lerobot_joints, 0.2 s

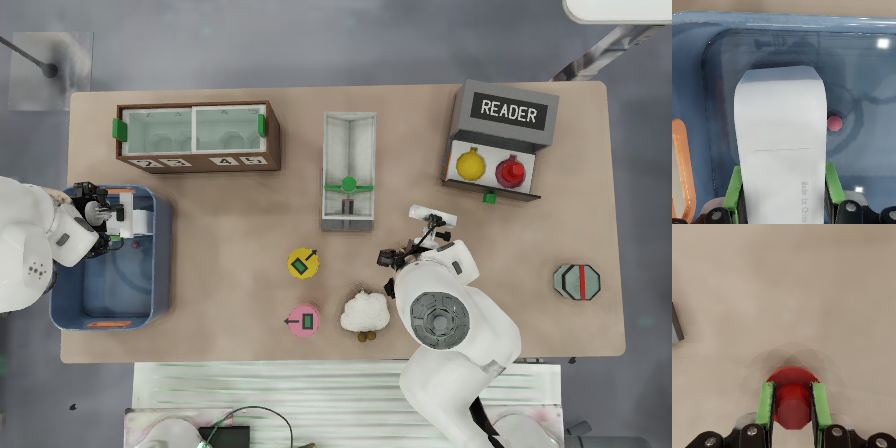R joints 14 1 20 -138 -18 146 65, 450 -139 41, 22 -6 -97, -28 -96 0, 23. L joints -5 1 12 -129 0 131 93, 527 463 65, 0 0 -100, -100 -8 0, 47. Camera 457 -1 845, 8 1 -100, -2 -100 -1
{"right_j1.pos": 13.7, "right_j2.pos": 0.8, "right_j3.pos": 20.4, "right_j4.pos": -137.8, "right_j5.pos": -17.9, "right_j6.pos": 145.7, "right_j7.pos": 65.3, "right_grip.pos": 27, "left_j1.pos": -5.5, "left_j2.pos": 1.4, "left_j3.pos": 11.7, "left_j4.pos": -128.5, "left_j5.pos": -0.3, "left_j6.pos": 130.7, "left_j7.pos": 92.8, "left_grip.pos": 57}

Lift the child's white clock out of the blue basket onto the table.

{"right_j1.pos": 13.7, "right_j2.pos": 0.8, "right_j3.pos": 20.4, "right_j4.pos": -137.8, "right_j5.pos": -17.9, "right_j6.pos": 145.7, "right_j7.pos": 65.3, "right_grip.pos": 0, "left_j1.pos": -5.5, "left_j2.pos": 0.3, "left_j3.pos": 11.7, "left_j4.pos": -127.7, "left_j5.pos": 0.1, "left_j6.pos": 128.8, "left_j7.pos": 92.5, "left_grip.pos": 10}
